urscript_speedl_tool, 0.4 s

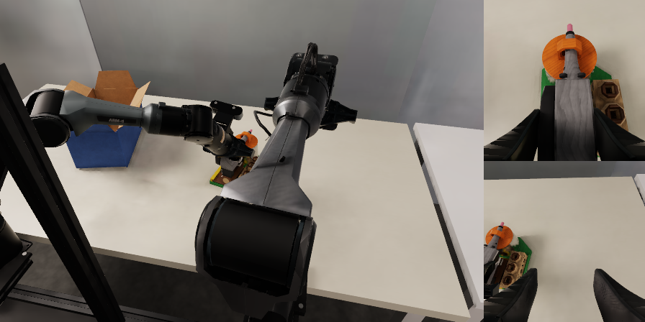R 140 362 566, 21 71 67, 96 -1 -29, 54. L -25 530 675, 25 77 59, 90 3 -43, 48. Camera 630, 1 64 77, 100 -1 0

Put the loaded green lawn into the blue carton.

speedl(in_tool([0.000, 0.000, 0.000, 0.00, 0.00, 0.00]), a=5) # right
rq_move(117) # right
speedl(in_tool([0.000, 0.005, -0.001, 0.00, 0.00, 0.00]), a=5) # left
rq_move(244) # left
